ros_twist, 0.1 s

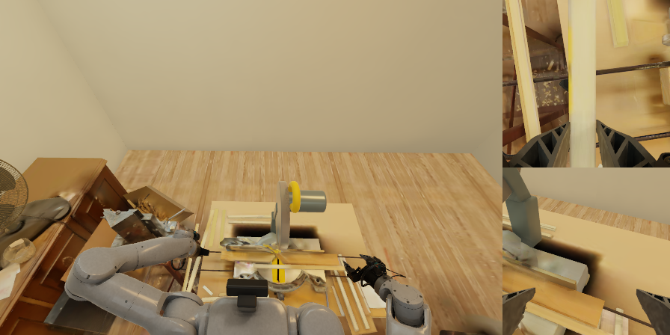R 249 -419 299, 76 25 -60, 33 -94 2, 78. L 305 264 141, 19 -5 -98, -13 -99 2, 19. Camera -80 -26 1239, 66 4 -75, 3 -100 -2

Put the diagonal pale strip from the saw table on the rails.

right_twist: {linear: {x: 0.000, y: 0.000, z: 0.000}, angular: {x: 0.00, y: 0.00, z: 0.00}}
right_gripper: {position: 0.078}
left_twist: {linear: {x: -0.081, y: 0.059, z: -0.107}, angular: {x: 0.01, y: 0.11, z: 0.30}}
left_gripper: {position: 0.000}
